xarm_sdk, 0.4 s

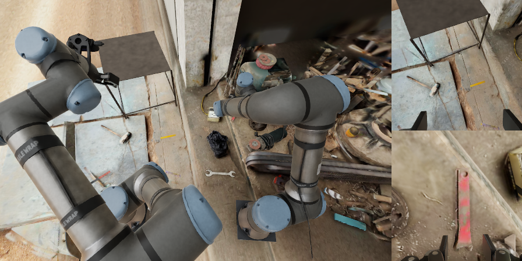R 646 -251 75, 23 -11 -97, 44 90 0, 45. L 373 340 515, 46 -1 -89, 0 -100 1, 87. Camera -121 -10 1073, 50 1 -87, 5 -100 2
right.set_servo_cartesian([645.7, -250.9, 74.8, 179.7, 14.8, 153.8])
right.set_gripper_position(432)
left.set_servo_cartesian([373.5, 339.9, 515.2, 179.6, -27.3, -0.1])
left.set_gripper_position(845)

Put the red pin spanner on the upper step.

right.set_servo_cartesian([638.9, -248.2, 66.2, 180.1, 10.2, 153.9])
right.set_gripper_position(428)
